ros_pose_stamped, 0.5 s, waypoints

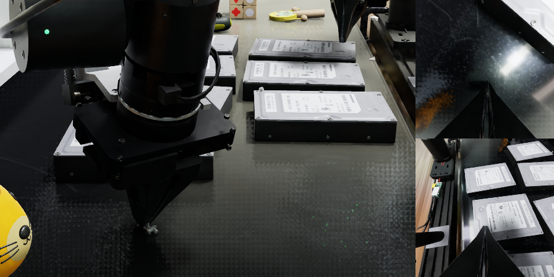R 118 -43 69, 12 70 -71, 98 -18 -1, 0. L 305 361 15, 19 -25 -95, -78 -63 1, 1. Camera 209 866 270, 8 -93 -36, -100 -9 0
right_pose: {position: {x: 0.1176, y: -0.0433, z: 0.0687}, orientation: {x: -0.712, y: -0.588, z: -0.292, w: 0.250}}
right_gripper: {position: 0.0000}
left_pose: {position: {x: 0.3048, y: 0.3610, z: 0.0145}, orientation: {x: 0.891, y: -0.425, z: 0.140, w: 0.071}}
left_gripper: {position: 0.0012}

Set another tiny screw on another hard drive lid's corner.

right_pose: {position: {x: 0.1171, y: -0.0433, z: 0.0687}, orientation: {x: -0.711, y: -0.589, z: -0.292, w: 0.249}}
left_pose: {position: {x: 0.2916, y: 0.3459, z: 0.0490}, orientation: {x: 0.871, y: -0.417, z: 0.242, w: 0.095}}
left_gripper: {position: 0.0000}
